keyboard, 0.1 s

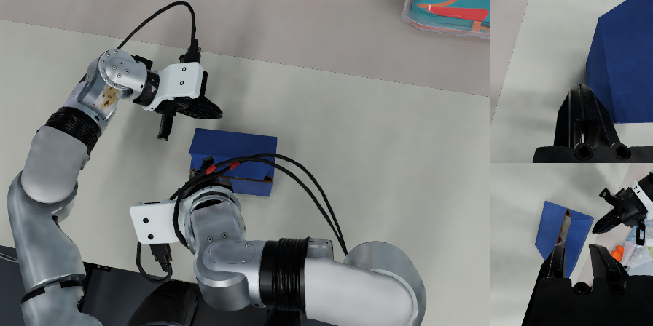R -54 695 149, -14 86 49, -22 -51 83, 23. L -45 791 279, 80 59 -11, -12 -2 -99, 0. Camera 899, 0 97 25, 100 0 0

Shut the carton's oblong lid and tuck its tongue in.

L> s3
